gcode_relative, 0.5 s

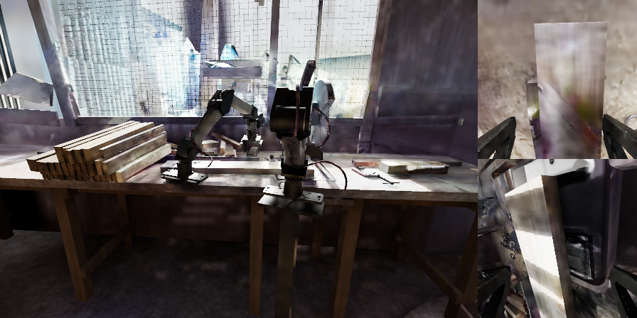R 225 -199 86, 66 13 -74, -72 -14 -68, 90. L 506 122 39, 23 6 -97, 19 -98 -1, 75. Camera -741 -364 356, 88 40 -27, 42 -91 0

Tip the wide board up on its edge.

T2 G91 G1 X-39.8 Y-21.4 Z17.8 A-5.6 B0.1 C-17.9 S75.4
